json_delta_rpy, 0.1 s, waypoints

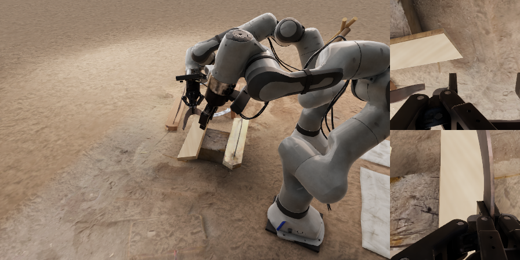R 570 -20 204, -31 67 -67, 95 17 -27, 4. L 375 248 397, 26 -1 -97, 1 100 0, 59. Camera 110 861 943, 34 -67 -66, -89 -45 -1

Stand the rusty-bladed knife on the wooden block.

{"right": {"position": {"x": -1.0, "y": 1.4, "z": -6.7}, "rotation": {"roll": 0.1, "pitch": -0.1, "yaw": 0.4}, "grip": 0.00}, "left": {"position": {"x": -0.8, "y": 0.4, "z": -0.6}, "rotation": {"roll": 0.0, "pitch": 0.0, "yaw": 0.1}, "grip": 0.67}}
